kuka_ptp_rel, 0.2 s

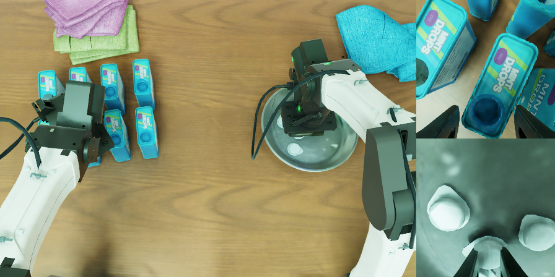R joints 12 117 76 -49 0 7, 357 -180 26, 0 0 -100, 7 -100 0, 16. L joints -8 81 49 -39 -16 -38, 297 263 105, 33 24 -91, 56 -83 -2, 43. Camera 28 38 915, 33 -2 -94, 0 -100 2

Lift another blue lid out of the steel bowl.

R: PTP_REL {A1 -0.14, A2 -7.86, A3 -6.18, A4 5.98, A5 -4.48, A6 -0.54}
R: GRIP(0.0)
L: PTP_REL {A1 0.12, A2 -2.93, A3 -0.23, A4 0.00, A5 0.36, A6 -0.15}
L: GRIP(43.3)
